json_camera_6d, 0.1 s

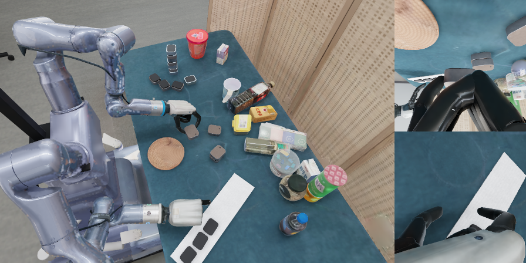R 0 258 828, 31 9 95, 95 -14 -30, 52, tips 8 90 124, -2 133 145, -13 80 91, -31 83 85, -46 81 73. L -30 -10 952, 34 89 31, 86 -43 26, 46, tips 13 92 121, 31 131 139, 33 73 86, 42 80 64, 58 79 56. Camera 907, 0 -53 -85
{"right": {"position": [0.000, 0.258, 0.828], "rotation": [-0.101, -0.986, 0.129, 0.946, -0.136, -0.295], "gripper": 0.052, "thumb": [0.008, 0.090, 0.124], "index": [-0.002, 0.133, 0.145], "middle": [-0.013, 0.080, 0.091], "ring": [-0.031, 0.083, 0.085], "little": [-0.046, 0.081, 0.073]}, "left": {"position": [-0.030, -0.010, 0.952], "rotation": [-0.367, -0.180, 0.913, 0.864, -0.429, 0.263], "gripper": 0.046, "thumb": [0.013, 0.092, 0.121], "index": [0.031, 0.131, 0.139], "middle": [0.033, 0.073, 0.086], "ring": [0.042, 0.080, 0.064], "little": [0.058, 0.079, 0.056]}}

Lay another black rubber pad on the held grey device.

{"right": {"position": [0.011, 0.279, 0.826], "rotation": [0.054, -0.997, 0.052, 0.949, 0.035, -0.313], "gripper": 0.059, "thumb": [0.008, 0.091, 0.124], "index": [-0.002, 0.133, 0.145], "middle": [-0.013, 0.080, 0.091], "ring": [-0.031, 0.083, 0.085], "little": [-0.046, 0.081, 0.073]}, "left": {"position": [-0.024, -0.009, 0.951], "rotation": [-0.448, -0.125, 0.885, 0.790, -0.519, 0.327], "gripper": 0.026, "thumb": [0.013, 0.092, 0.121], "index": [0.031, 0.131, 0.139], "middle": [0.033, 0.073, 0.086], "ring": [0.042, 0.080, 0.064], "little": [0.058, 0.079, 0.056]}}
